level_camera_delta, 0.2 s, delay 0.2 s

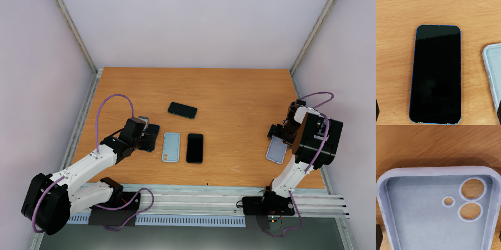R 430 913 471, 1 100 1, 88 0 -47, 92. L -195 833 459, 11 77 62, 98 1 -19, 91. Camera 928, 0 85 53, 100 0 0

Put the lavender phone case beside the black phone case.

R500500500500500500501 L500503511512501497501
